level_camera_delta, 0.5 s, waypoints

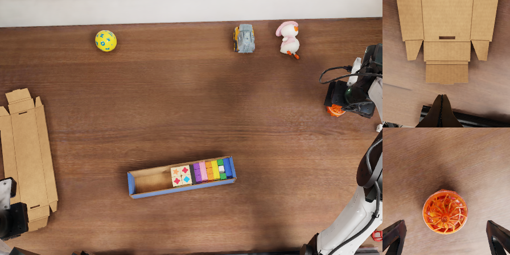R 429 843 403, 8 97 24, 95 0 -31, 79. L -404 805 72, -4 99 10, 96 1 29, 0. Camera 896, 0 93 37, 100 0 0

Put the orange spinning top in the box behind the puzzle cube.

R501521503500496501501
